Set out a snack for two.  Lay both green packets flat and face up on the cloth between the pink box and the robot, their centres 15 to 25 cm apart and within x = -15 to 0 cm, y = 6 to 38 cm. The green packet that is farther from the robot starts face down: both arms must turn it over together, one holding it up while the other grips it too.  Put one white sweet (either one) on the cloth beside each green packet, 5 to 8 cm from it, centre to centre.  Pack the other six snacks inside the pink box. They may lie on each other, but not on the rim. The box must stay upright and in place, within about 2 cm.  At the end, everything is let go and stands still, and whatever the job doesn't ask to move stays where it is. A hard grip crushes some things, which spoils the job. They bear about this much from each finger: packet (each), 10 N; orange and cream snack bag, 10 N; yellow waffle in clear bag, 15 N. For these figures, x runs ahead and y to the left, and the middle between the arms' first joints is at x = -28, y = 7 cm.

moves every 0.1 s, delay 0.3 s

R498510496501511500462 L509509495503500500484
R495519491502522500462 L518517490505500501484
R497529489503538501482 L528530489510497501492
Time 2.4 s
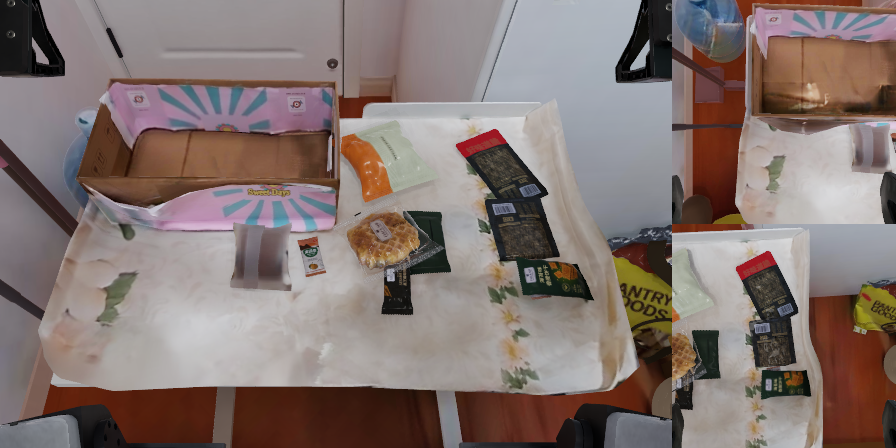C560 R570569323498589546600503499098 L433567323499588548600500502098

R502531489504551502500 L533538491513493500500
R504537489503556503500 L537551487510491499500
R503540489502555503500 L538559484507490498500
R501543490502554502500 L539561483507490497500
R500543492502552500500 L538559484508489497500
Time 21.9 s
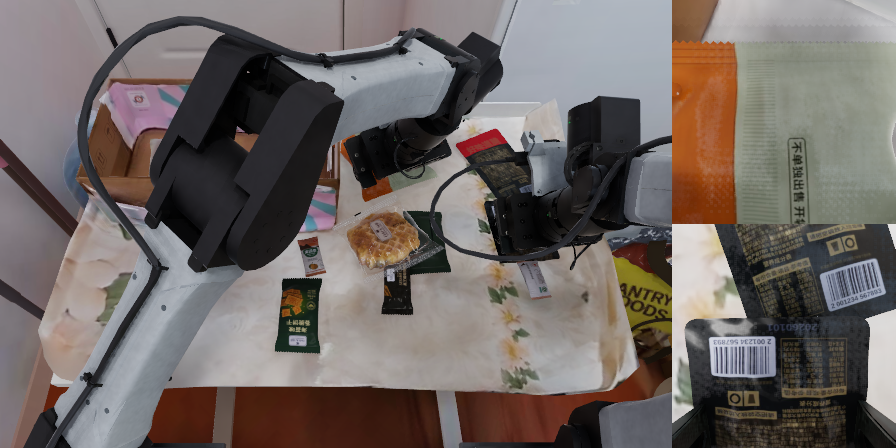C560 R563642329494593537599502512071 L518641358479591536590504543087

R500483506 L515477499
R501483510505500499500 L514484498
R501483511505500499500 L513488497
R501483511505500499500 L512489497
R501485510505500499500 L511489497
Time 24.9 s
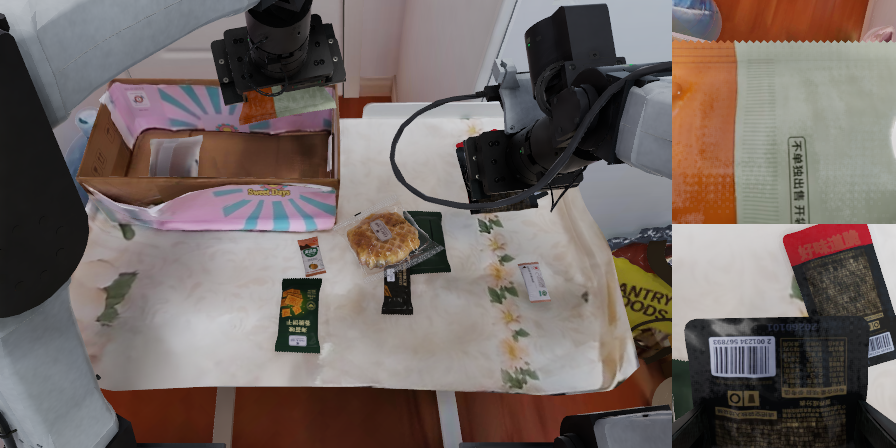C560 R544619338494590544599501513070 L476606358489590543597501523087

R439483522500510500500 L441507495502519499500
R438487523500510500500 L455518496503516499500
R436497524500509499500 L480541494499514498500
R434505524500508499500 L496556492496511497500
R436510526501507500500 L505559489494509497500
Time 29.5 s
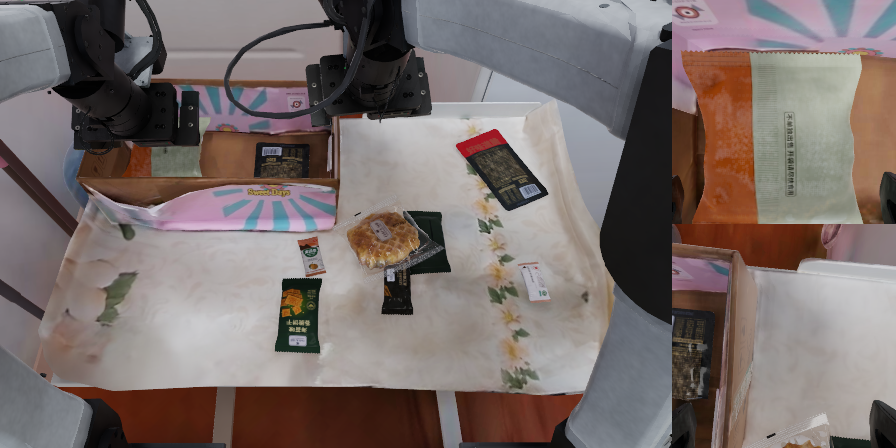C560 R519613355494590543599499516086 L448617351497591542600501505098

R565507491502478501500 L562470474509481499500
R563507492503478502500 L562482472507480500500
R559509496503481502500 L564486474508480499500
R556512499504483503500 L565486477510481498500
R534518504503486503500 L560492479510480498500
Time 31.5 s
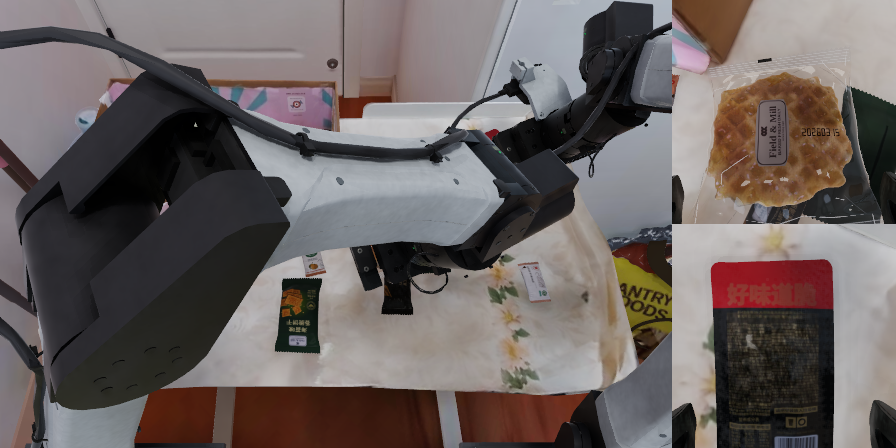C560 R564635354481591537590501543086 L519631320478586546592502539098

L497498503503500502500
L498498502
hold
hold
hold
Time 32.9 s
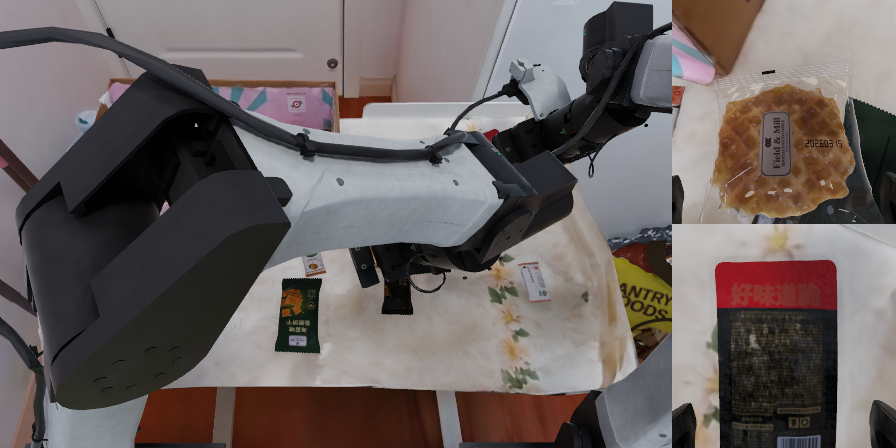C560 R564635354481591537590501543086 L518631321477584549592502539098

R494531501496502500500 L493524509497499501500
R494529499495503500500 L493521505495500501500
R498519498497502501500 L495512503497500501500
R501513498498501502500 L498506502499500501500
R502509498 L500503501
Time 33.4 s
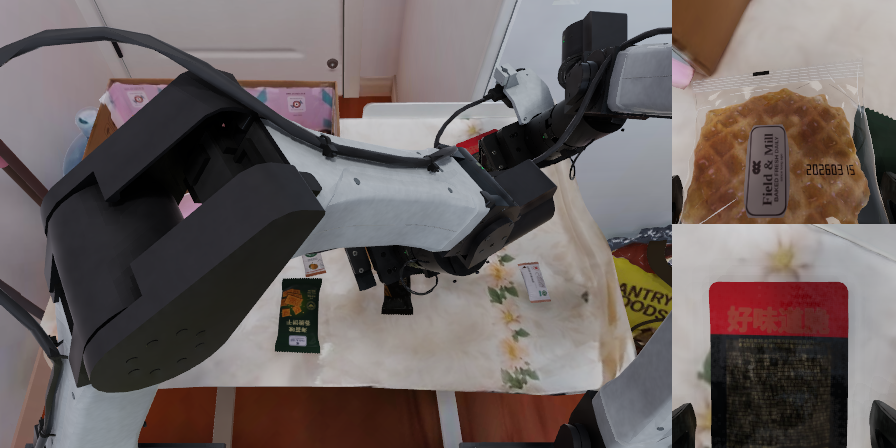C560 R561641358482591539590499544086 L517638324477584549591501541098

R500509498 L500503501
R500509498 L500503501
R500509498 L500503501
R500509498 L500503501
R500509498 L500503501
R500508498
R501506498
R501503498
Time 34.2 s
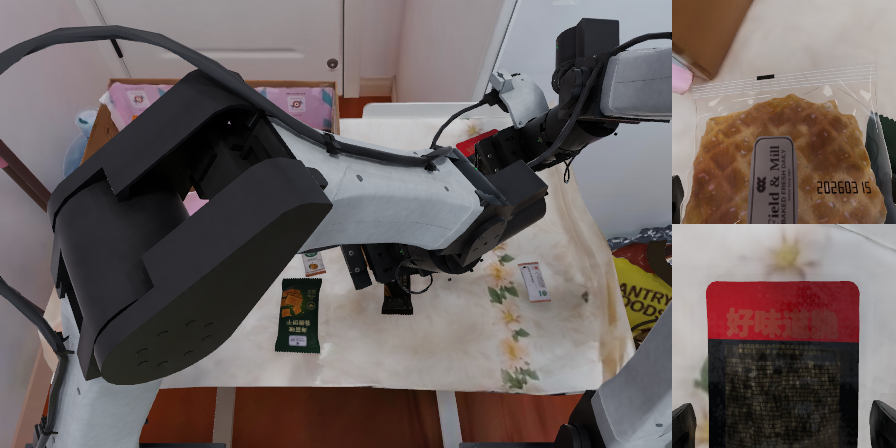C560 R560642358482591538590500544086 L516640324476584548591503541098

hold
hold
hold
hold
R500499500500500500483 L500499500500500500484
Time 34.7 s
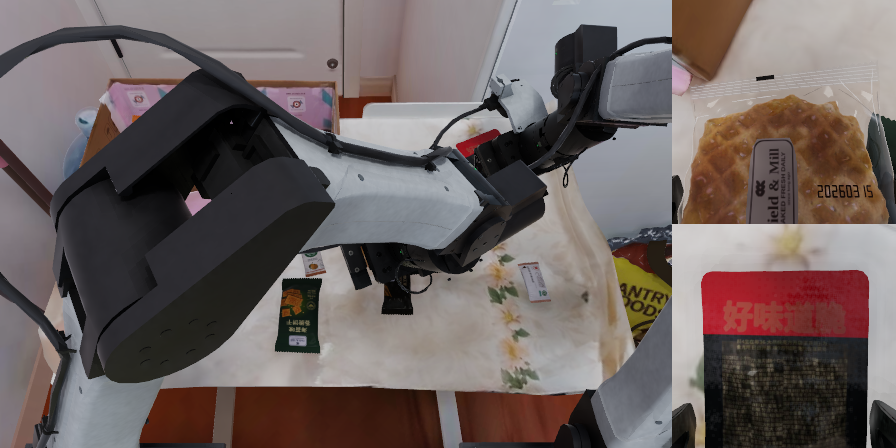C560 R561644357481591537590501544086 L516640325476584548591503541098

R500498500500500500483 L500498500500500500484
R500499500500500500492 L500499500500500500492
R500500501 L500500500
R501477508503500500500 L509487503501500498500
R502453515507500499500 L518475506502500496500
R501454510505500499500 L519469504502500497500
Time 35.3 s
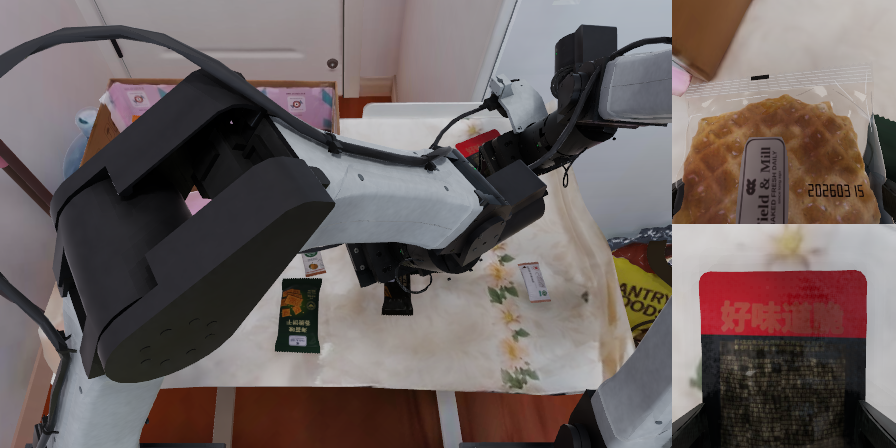C560 R561644357481591537590501544071 L516640325476584548591503541084

R501458506504500499500 L516469500501500498500
R500468505504500499500 L510476497
R501477508504500499500 L511480497500500499500
R501478511506500499500 L510485497
R501478512506500499500 L510489497
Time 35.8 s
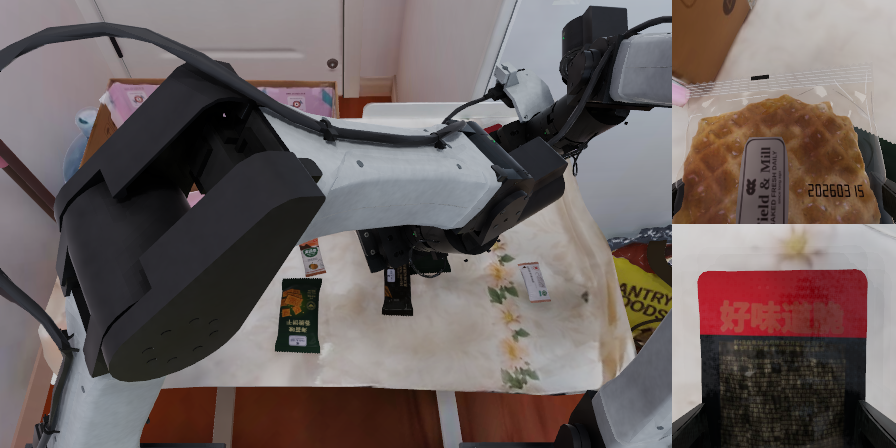C560 R560638354480593532590504544071 L519633326475584548591504541084

R501478512506500499500 L508493496
R501478512506500499500 L508494495
R501480510506500499500 L508494495
R501486506504500499500 L507495496
R500494502 L505496498
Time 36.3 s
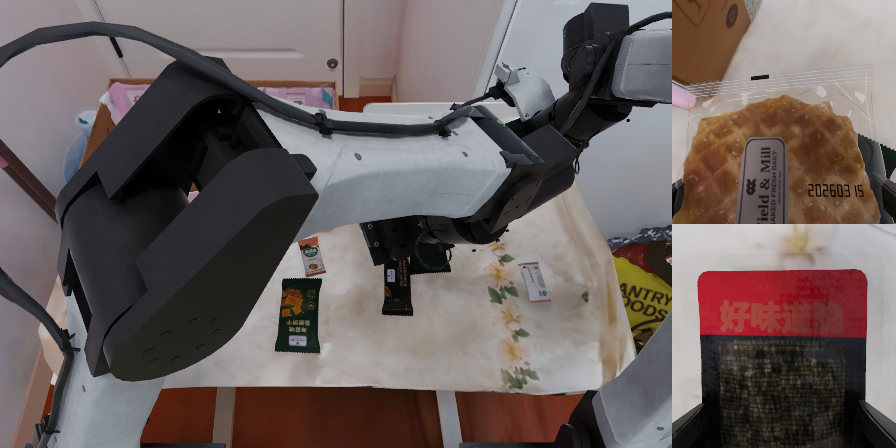C560 R561635356481592534590503544071 L520630326475584548591504541084

L502498499
hold
hold
hold
L505477502502500497500
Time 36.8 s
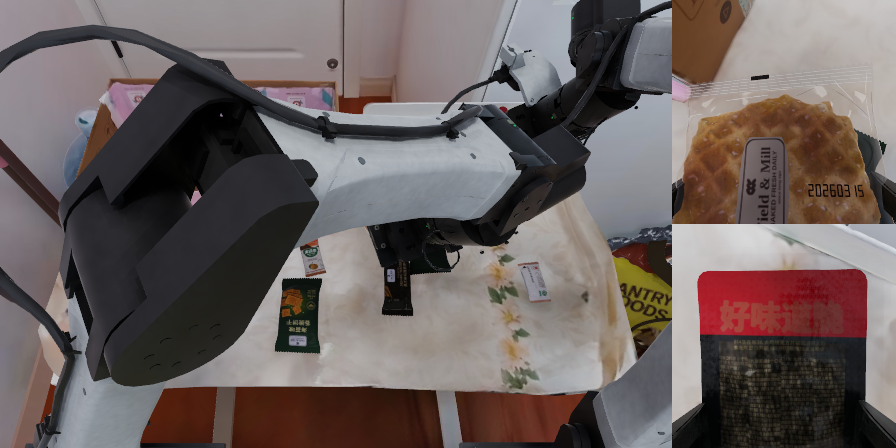C560 R561632357481591537590501544071 L521629326476584548591502541084

L509454505504500494500
L508439505504501494500
L503433503503502495500
L489441506502505496500
L479452510501508496500
L456467515499511498500
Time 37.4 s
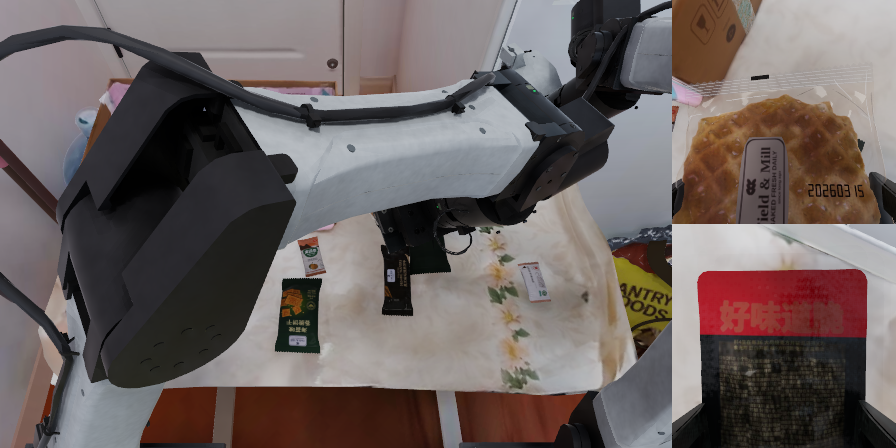C560 R561632357481591537590501544071 L522617326476584548591503541084

L434480521497513501500
R488483506503502500500 L421490523496514503500
R476465512507504500500 L420495521495517505500
R456454509506511501500 L423498518495519505500
R442451504504517502500 L426500517495520504500
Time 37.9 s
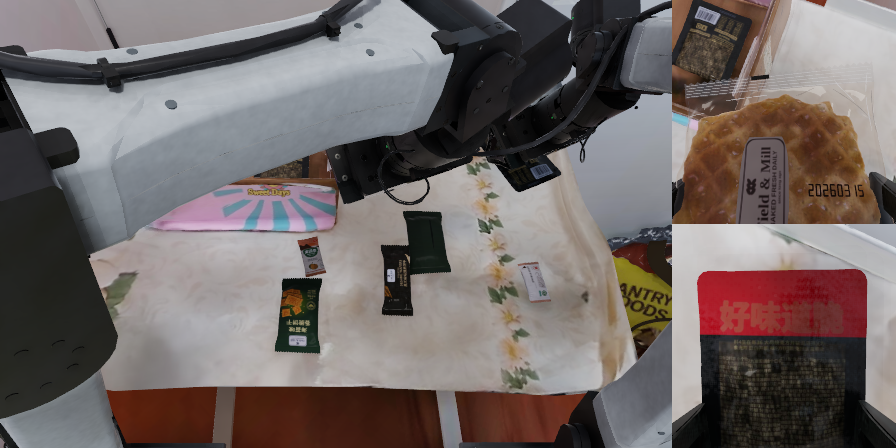C560 R561632357482591537590501543071 L506604332485585550594496534084

R435461499500519502500 L427501517494520504500
R435470499498520501500 L429501516494521503500
R435471502499521501500 L432499521496521502500
R433470506502521501500 L434496524497521501500
R430484506501520501500 L434496525498520501500
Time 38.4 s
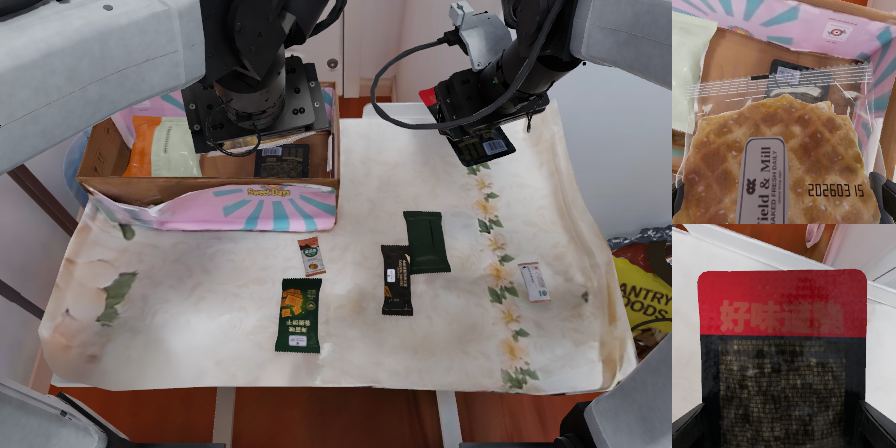C560 R536616356485591539594501533071 L473602343489588546598500522084

R429499503499520500500 L434493527500518500500
R428510502498520499500 L447502523500516500500
R426512503499519499500 L459512516499514500500
R426512508502517501500 L480524506498511499500
R426512512505515503500 L492530501498508498500
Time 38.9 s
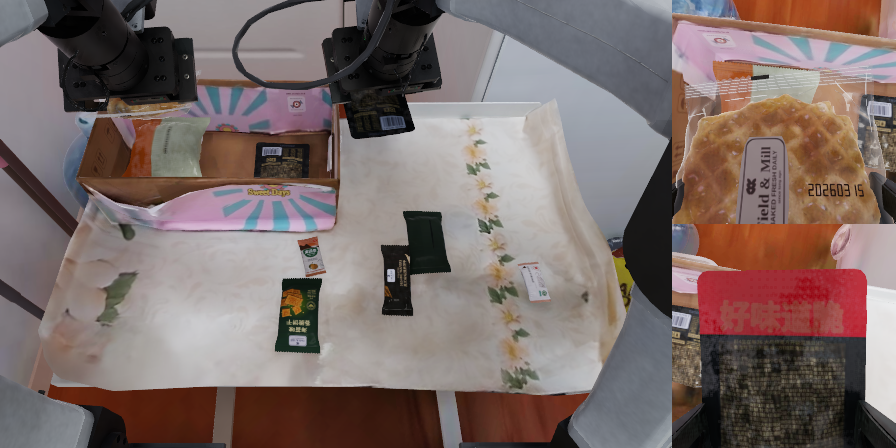C560 R504606356491591541599502516071 L442602352494590543599502511084

R451535509503512501500 L499524496498506498500
R474557503500508498500 L499519493497504498500
R495570500498506495500 L498510497499503499500
R506577497496504492500 L497507498
R509574493495502491500 L497507497
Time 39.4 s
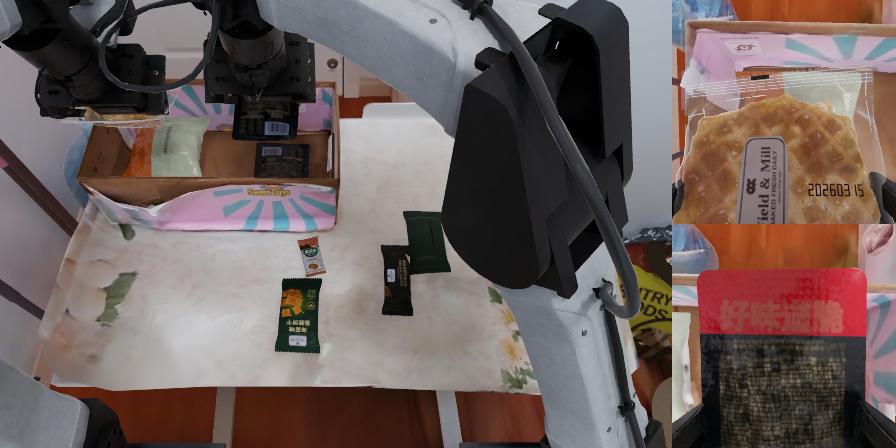C560 R476612358492588546600507503071 L438610353497591540600502502084

R510569491495501491500 L497507497
R508557492495501492500 L497505497
R507549493496500493500 L499502499
R506537494497500494500
R506530494497500494500
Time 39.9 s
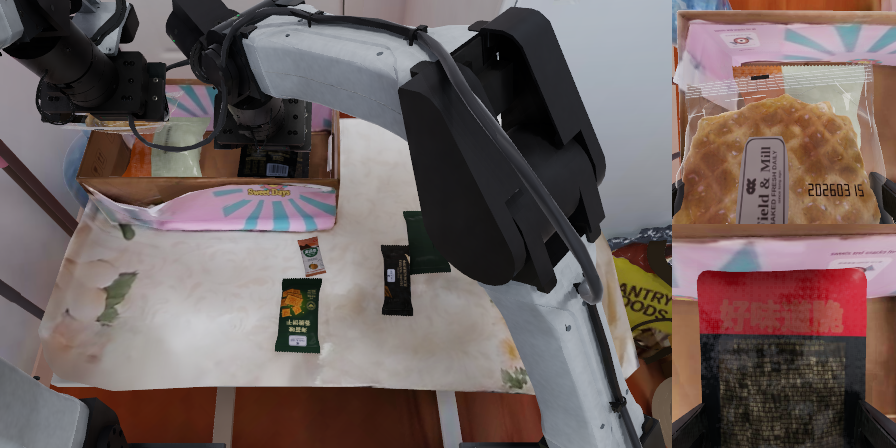C560 R478631357496590544600504500071 L437611353498592540600502501084

R505524495498500495500
R504522495498500495500
R505523495498500495516
R505523495498500495516
R505524495498500495508
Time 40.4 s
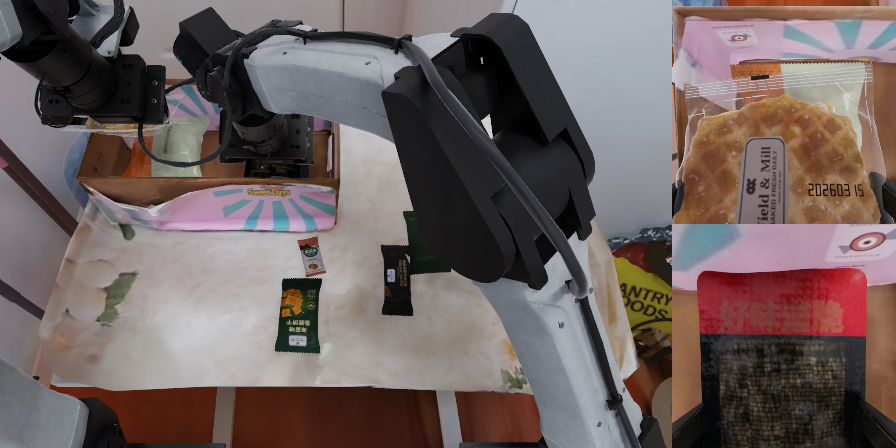C560 R478634357497590543600504500074 L437612353499592540600501500084

R505523495498500495500
R504520495498500495500
R503517496498500496500
R503517496498500496500
R502514496498499497500
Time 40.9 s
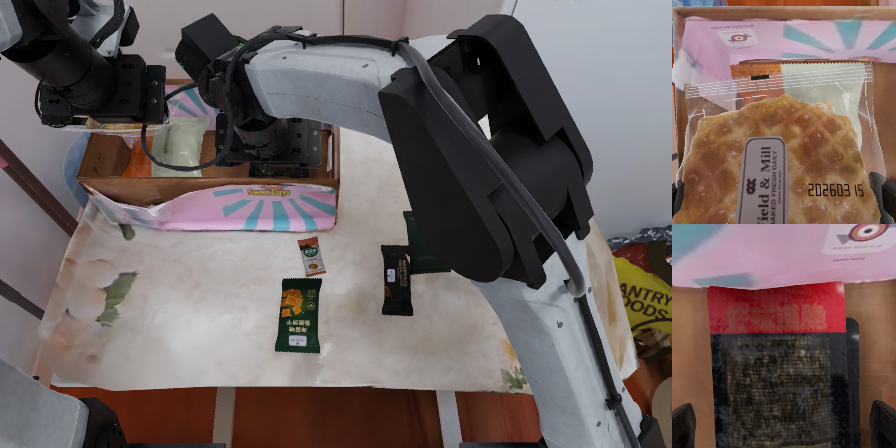C560 R478636357498590543600502500086 L437612353499592540600501500084

R501509497
R500502499
hold
hold
hold
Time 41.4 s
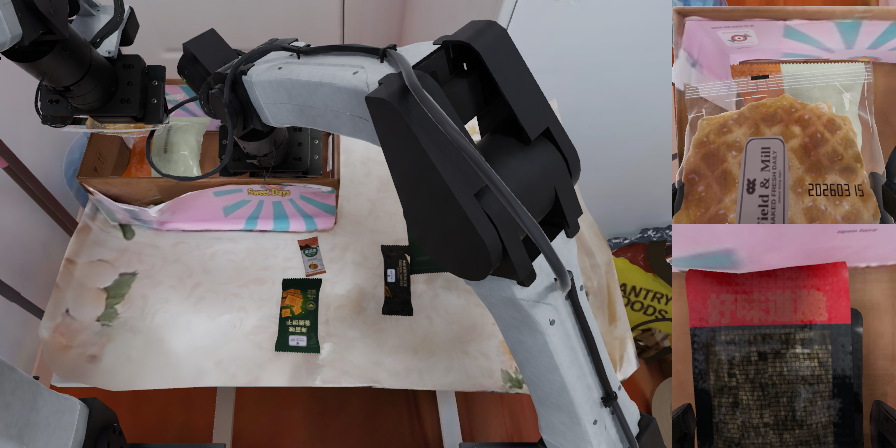C560 R479640356500591541600500500086 L437612353499592540600501500084

R496474504503500502500
R492448508505500505500
R498427504505499504500
R503410502506498505500
R512410496507497506500
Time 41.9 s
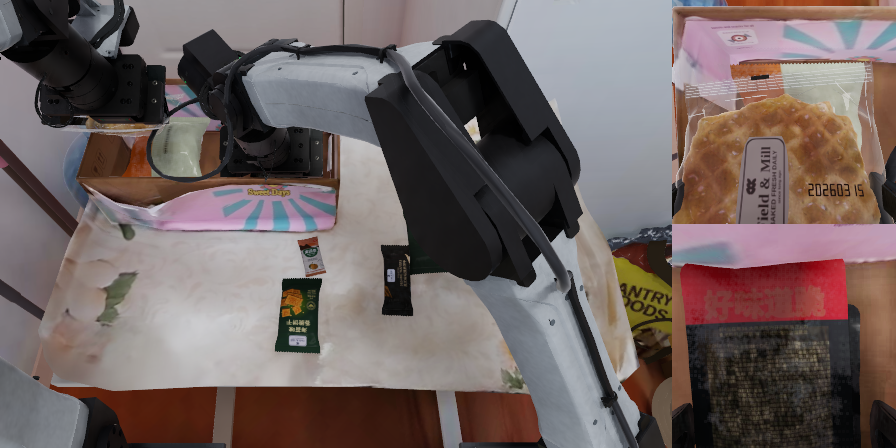C560 R480639355503592539600497500086 L437612353499592540600501500084

R515412496509496508500
R530433488507495507500 L503477504503500500500
R546457477504495504500 L507455508507500500500
R562478469501495502500 L525460513507497500500
R569485465501495502500 L541473517507495500500
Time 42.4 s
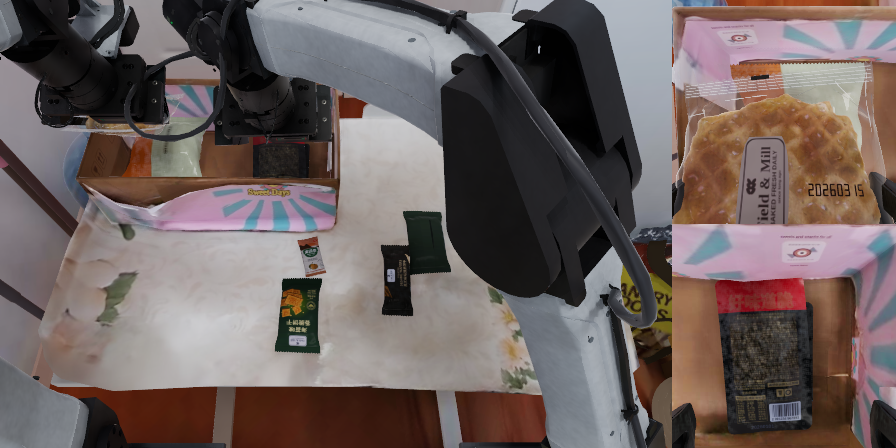C560 R487614349499590543600499504086 L438611352499592539600501500084

R570486462501494502500 L565495513502496499500
R569486462502493503500 L574506512501496499500
R566492462502492503460 L576514515502497499500
R565500461502491503460 L574520517502497499500
R562507460501490502478 L551537509499497501500
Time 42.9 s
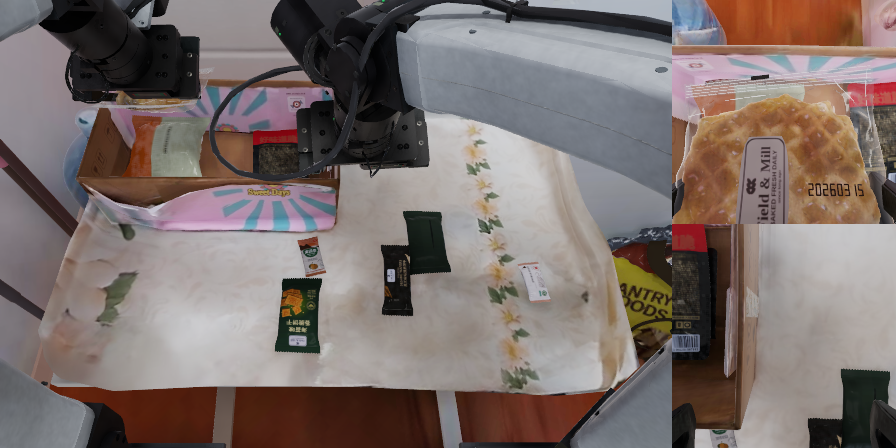C560 R513613335499591542600498506086 L456604355501590544600499499084

R560510460501488502500 L531552501497497502500
R558511462501487502500 L509557495495496504500
R557511463502487502500 L500559489492497505500
R555508469505490502500 L499547491494498505500
R553507475507492501500 L501536493496499504500
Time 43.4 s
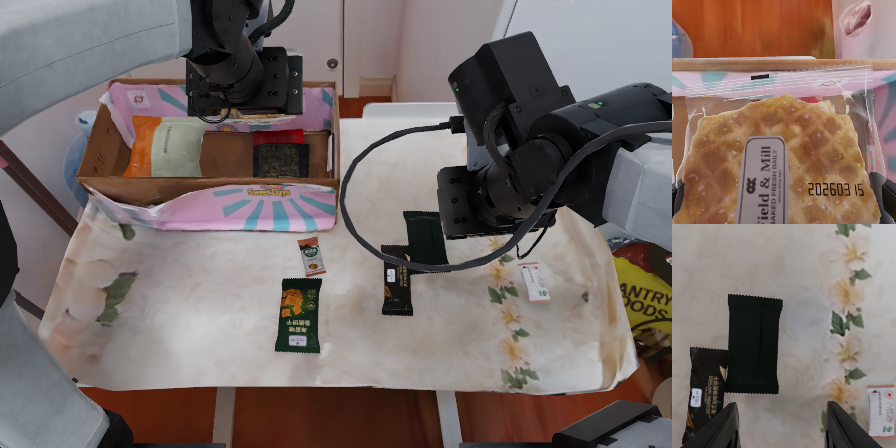C560 R543619317498591541600498509043 L476618358503589545600497499084

R534517486504492501500 L502523495497500504500
R515528494500490502500 L503516496497500504500
R499531501498490503500 L503511497498501503500
R494529504498493504500 L503510497498501503500
R493516503500495504500 L503511497498501503514
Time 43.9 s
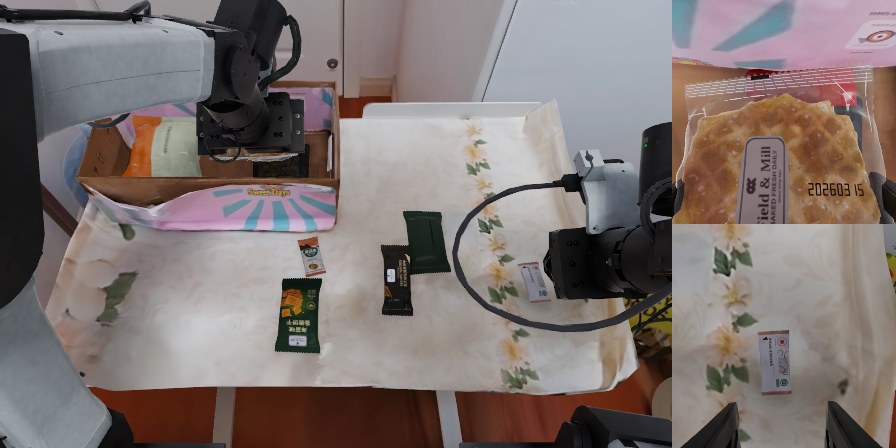C560 R566628308499590543599497510043 L475629356501591542600498501084

R494503502502497503500 L503511497498501503514
R495496503503497503500 L502510497498500503508
R496495503503498503500 L501508498498500502500
R496495503503498503500 L500504499
R496495503503498503500 L500502499
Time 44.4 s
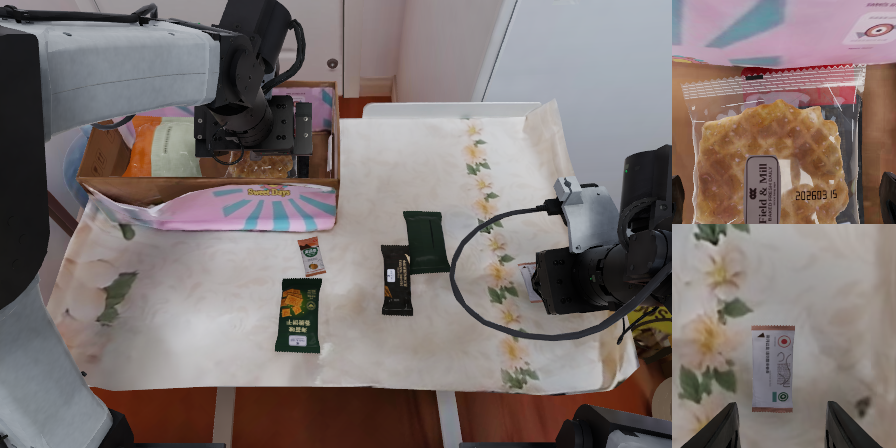C560 R565635308496592539599499513043 L476631356499591541600500501098

R497495503503498502500
R498495503
R500497502
R501498501
hold
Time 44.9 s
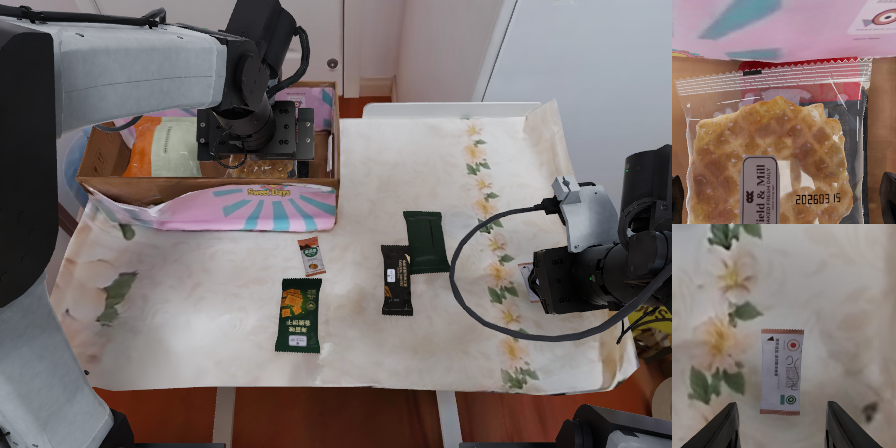C560 R564635308493591541599501515043 L476631356499591541600501501098

hold
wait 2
L502476506503500499500
L504451511506500498500
L504444503508497498500
L504443493511494499500
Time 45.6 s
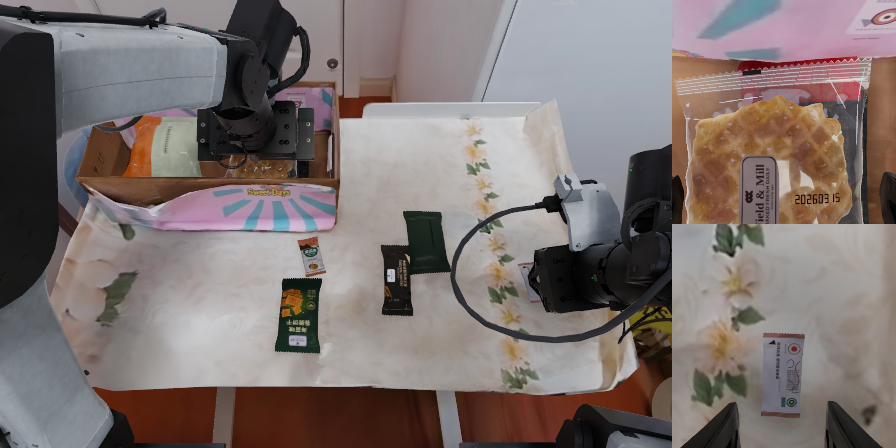C560 R564634309493591541599501515043 L476631354498593538600502501098

L509446473513493499500
L515450461516492499500
L513461459514491500500
L507470466513489500500
L505481468513488499500
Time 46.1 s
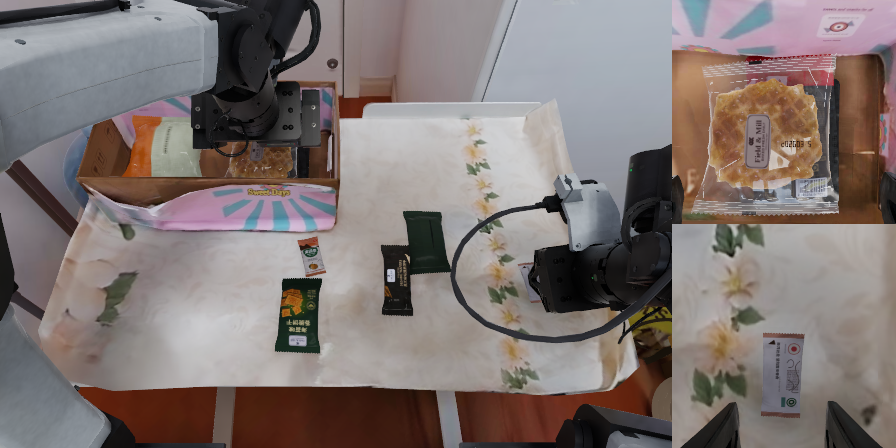C560 R564634309493591541599501515043 L480616347497589546600502504098

L508487463514488499500
L509496462515487498460
L507504466516485497460
L507522462516485498466
L510535456516486500484
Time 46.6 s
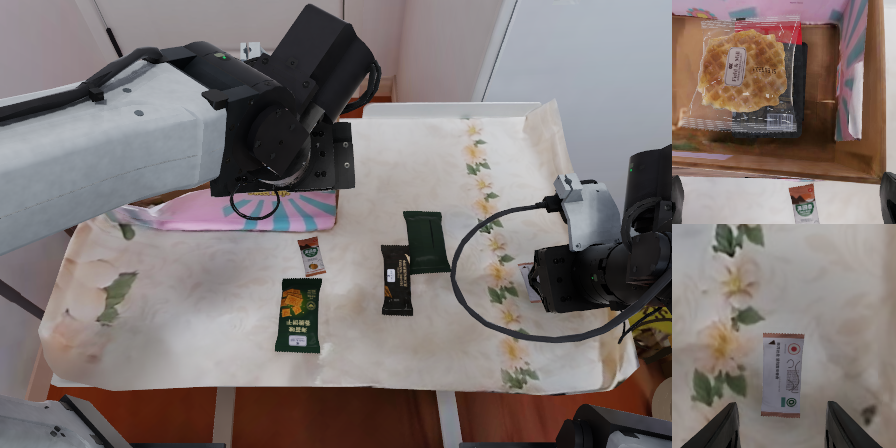C560 R564634309493591541599501515043 L488612329492581558599503510078

L514535459516489500492
L517532467516491499500
L507525489513491497500
L497522507510492497500
L489517519507493499500
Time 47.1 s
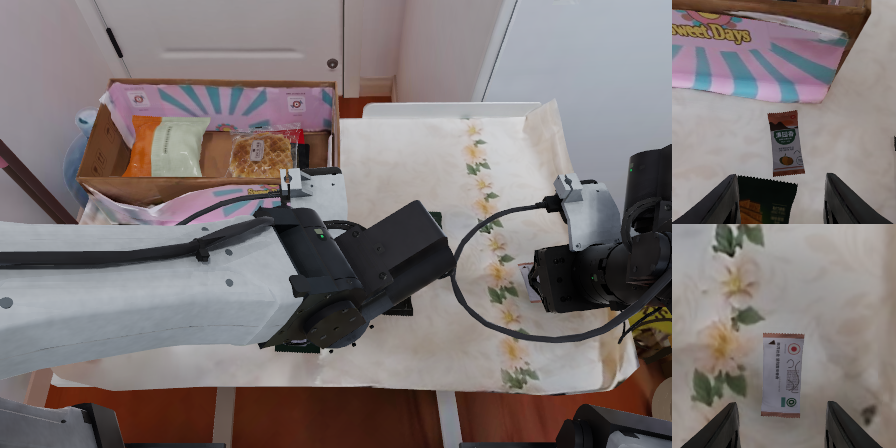C560 R564634309493591541599501515043 L496628309485572568599506516043

L485516522504495502500
L486508517502497503500
L489502510501499504500
L494497506502500503500
L495497506
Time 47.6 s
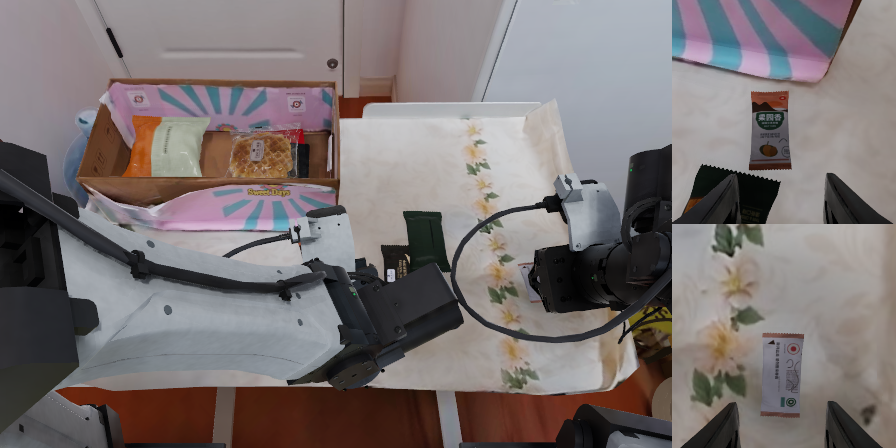C560 R564634309493591541599501515043 L495637312483568572597500523043

L495497506
L495497505
L496497505
L498498503
L499498502
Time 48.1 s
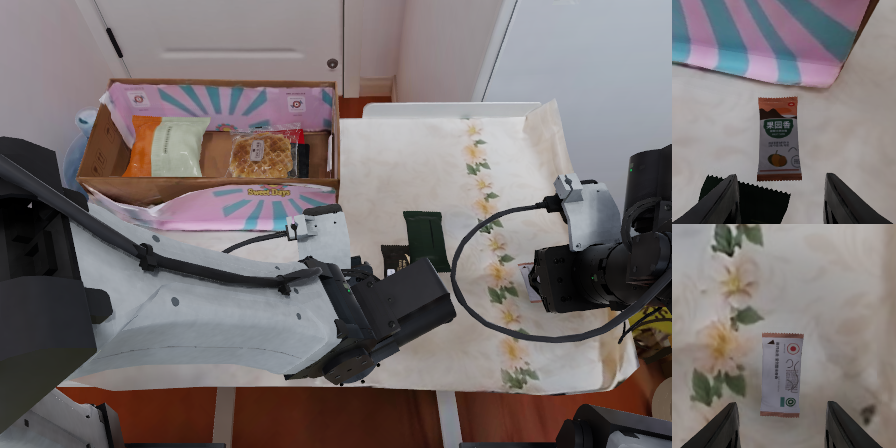C560 R564634309493591541599501515043 L494637313482567572597502523043

hold
hold
hold
R500508500499503499500 L499506505499500499500
R500515499499507499500 L498512511
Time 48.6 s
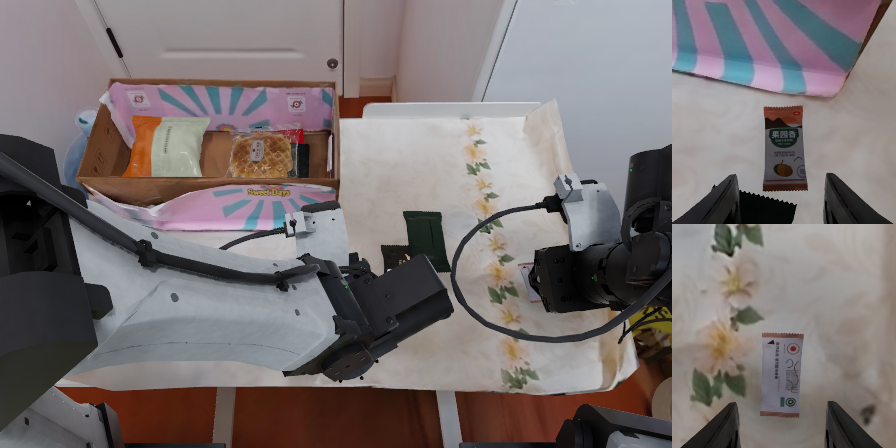C560 R564634309494591542599500515043 L494637314481566573597502523043

R499522502499507499500 L496517514
R497528501497505500500 L497520513497502503500
R496526500496503501500 L497520510495502503500
R495525495494502501500 L496519506494502503500
R494517494496500502500 L498513502495502502500
R494510495497498502500 L501507499497502501500
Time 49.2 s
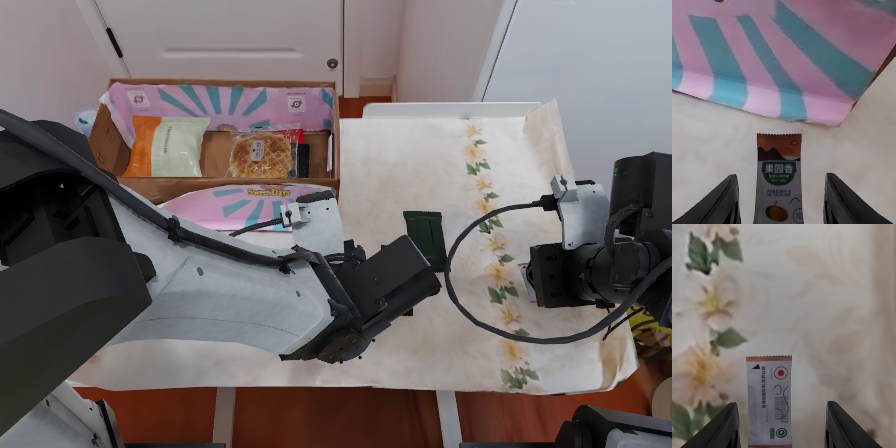C560 R565640312498590544600498509043 L493641321480564574597500526043

R495506496498498502500 L503504498498502500500
R495505497498498502500 L503505498
R495505497499498502500 L503505498
R495505497499498502500 L502505497
R494505497499498502500 L502505497
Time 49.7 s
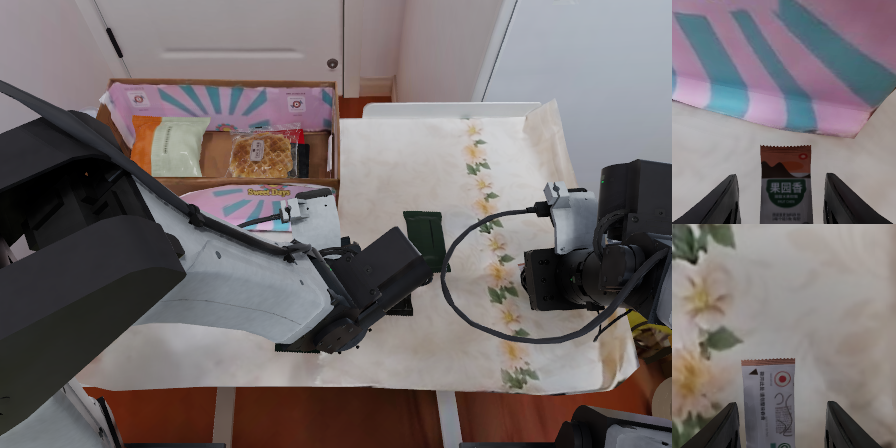C560 R565642312498590543600499508043 L492642322480565574597502525043

R494505497499498502500 L502505497
R495505496 L502504498
R497504497 L502502498
R498502498 L502501499
hold
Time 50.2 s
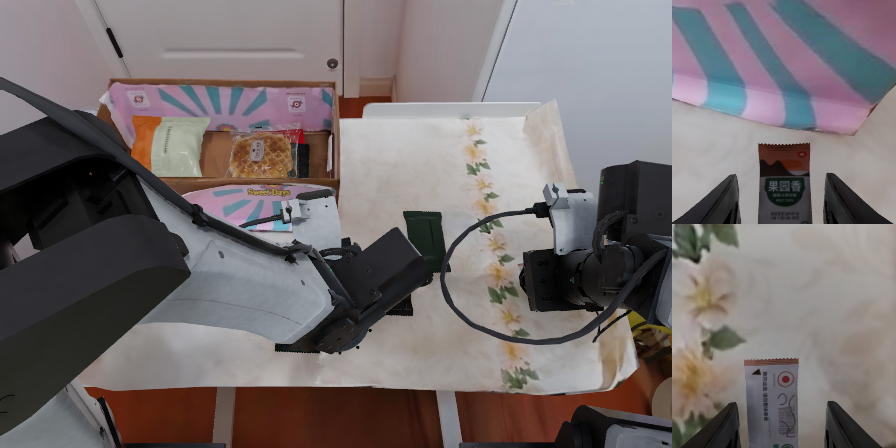C560 R564643311496591542600500509043 L492643322480566573597502524043

hold
hold
hold
R500499500500499500480 L500499500500500500481
R500499500500499500480 L500498500500500500481
R500499501500500500491 L500499500500500500490
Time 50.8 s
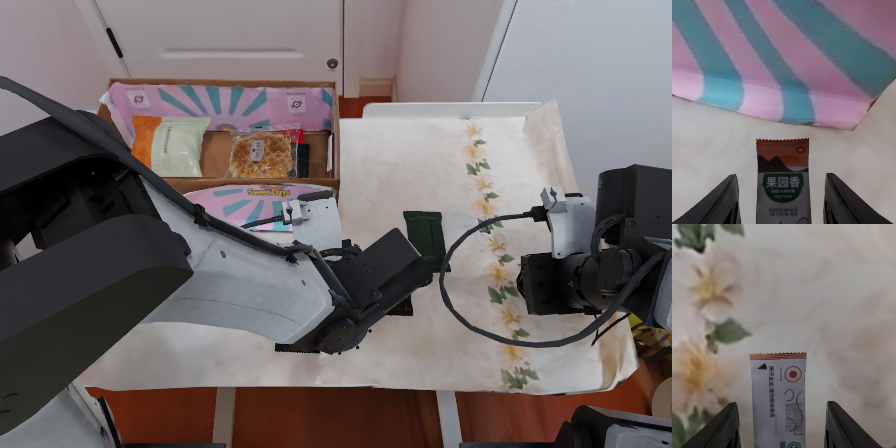C560 R564643311495591542600501509043 L492643322480566572597502524043

R500500501
R501479508503500499500 L507484502502500497500
R503457515507500499500 L514468504504500494500
R502457511505500499500 L510463500503500495500
R501465508503500499500 L509462497503499495500
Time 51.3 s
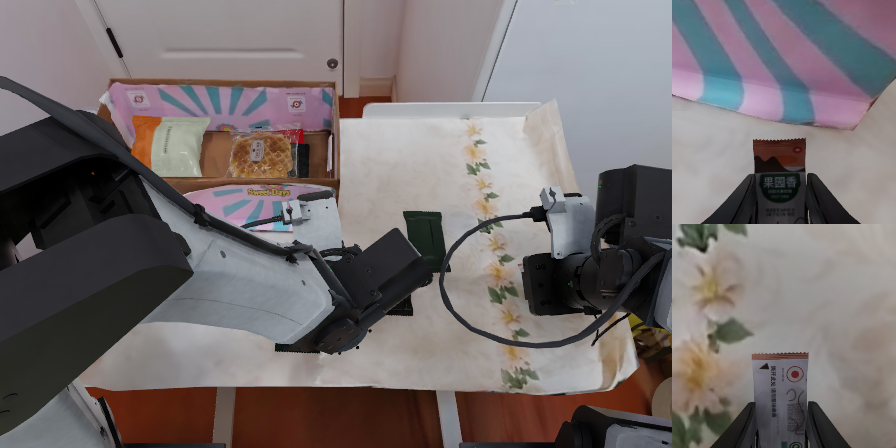C560 R564643310495591540599501510025 L492643321480566572597503524025

R500482501 L505471493502499496500
R501488504 L504478493502499497500
R502487509504500499500 L506482498503499496500
R502487509504500499500 L509484502504499495500
R502488509504500499500 L509485504504499495500
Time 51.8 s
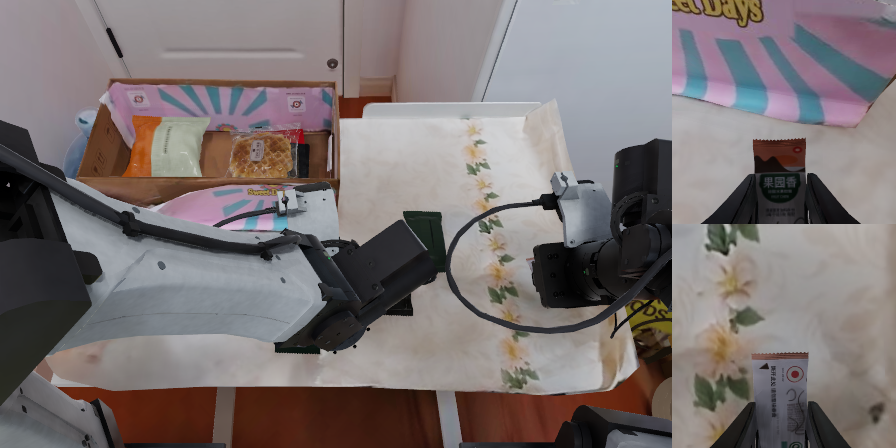C560 R563635309494592538599502510025 L490636318478568570597507524025

R502488509504500499500 L509485504504499495500
R501490508504500499500 L509486504504499495500
R501495504 L509485504504499495500
R501498501 L508488503504500496500
L504492502503500498500
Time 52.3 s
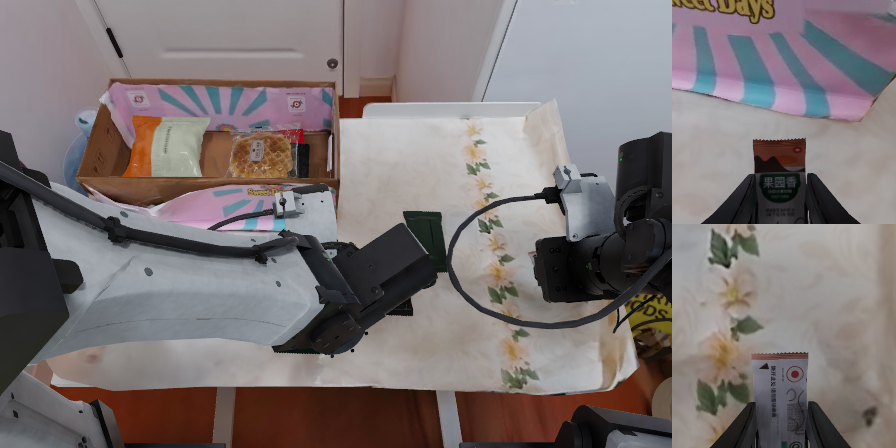C560 R564633311495591541599501510025 L490635318478568570597507524025

L501497501
L500498501
hold
hold
hold
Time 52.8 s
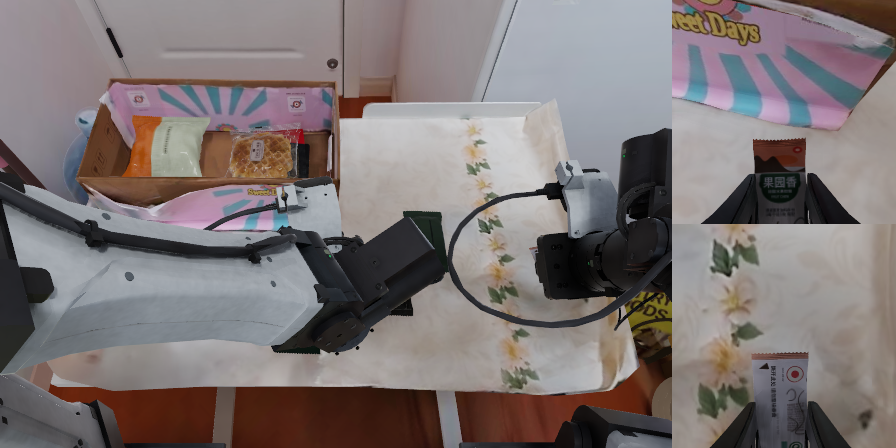C560 R564632311495591541599501510025 L492632318480567572597503524025

hold
L505477503502500497500
L510453506503500493500
L497452499503504494500
L481466489500507499500
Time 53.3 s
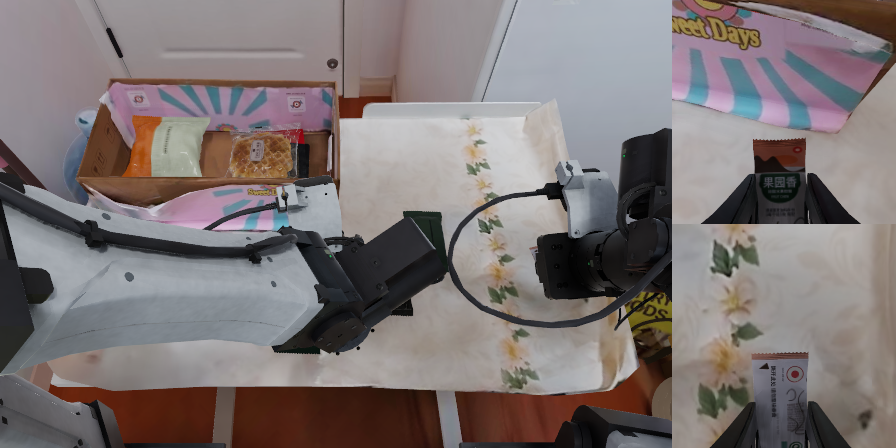C560 R564632311495591542599501510025 L492629318480566572597503524025

R488498499501501500500 L453500473496512506500
R476495498502502500500 L434527463493516511500
R459497493502509502500 L427540459492517510500
R451502487500518503500 L429540462494515507500
R441504487499520504500 L443536469495513505500
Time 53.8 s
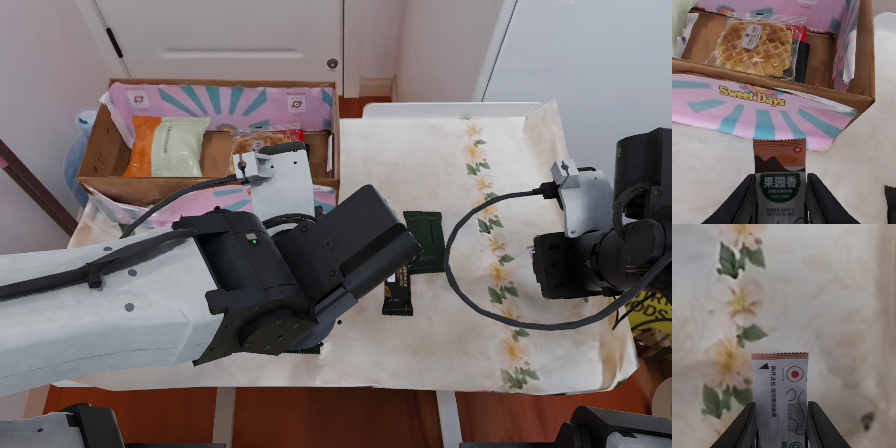C560 R557630312494589544599499515025 L478618311490564576599497515025

R437503489499521504500 L454533474495512505500
R436502490499520503500 L477525484494511506500
R436501490500519503500 L494521490494510505500
R437503488500518502500 L503519494493509505500
R438504488501515501500 L501519494494506504500
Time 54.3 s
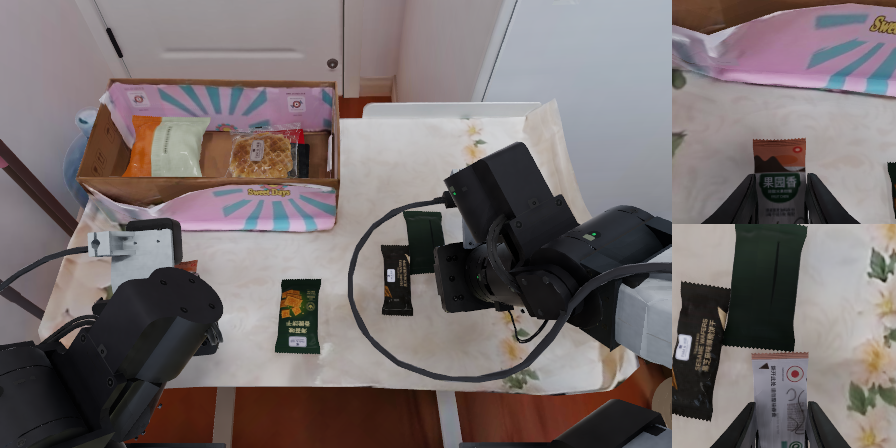C560 R530630307492590543599502514025 L457623302496561579600496508025

R448507492502513502500 L500517495494504504500
R458509496503511503500 L500516495495503503500
R486524496501510499500 L500513496496502502500
R507537494499508495500 L499509497497501501500
R517538494499506493500 L500505499
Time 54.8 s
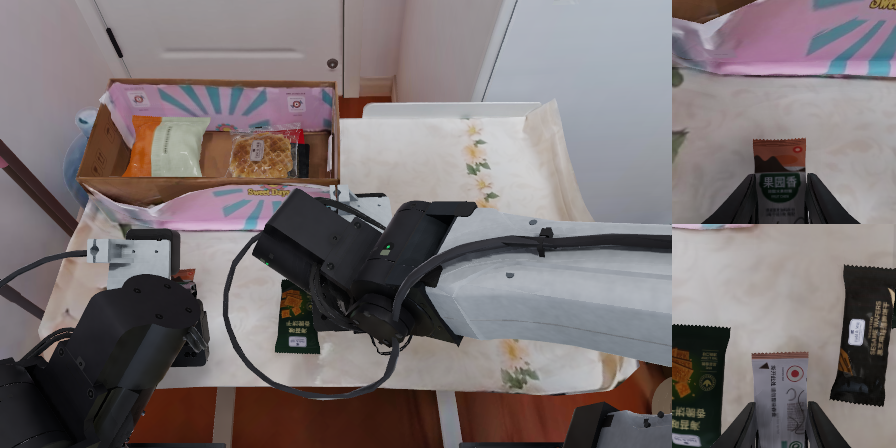C560 R502631302494590542600504507025 L458626301500564577600499501025

R520537492498504492500
R517526494499503493500
R515518495500503495500
R514514495500503495500
R514513495500502495500
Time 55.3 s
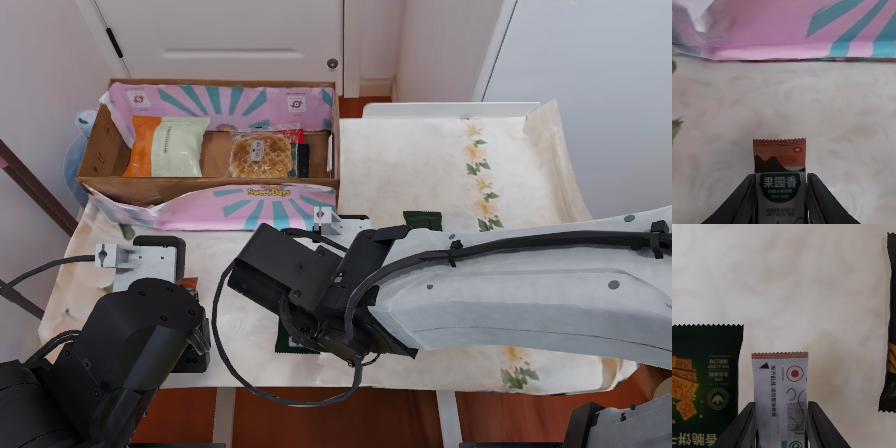C560 R501640301496591542600503502025 L458628300500566575600500500025

R513512495500502495500
R513512495500502495500
R511510497499502496520
R507506499500502498520
R503503500500501499510
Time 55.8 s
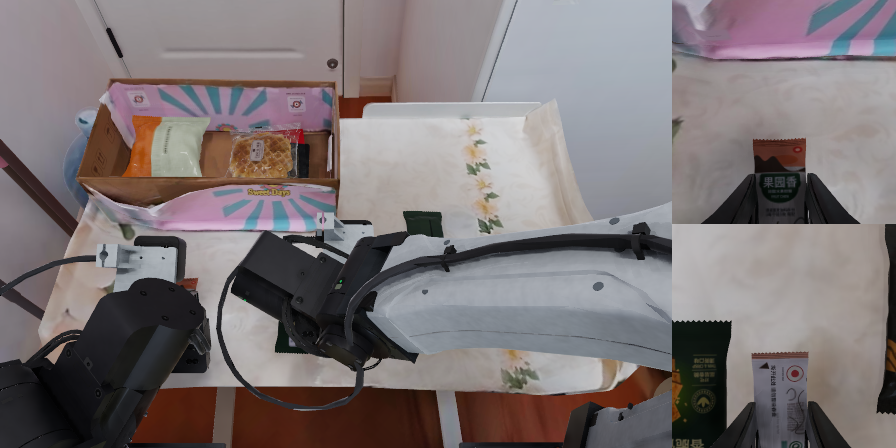C560 R503642300499591542600500501029 L458628300500566575600500500025

hold
hold
hold
hold
hold
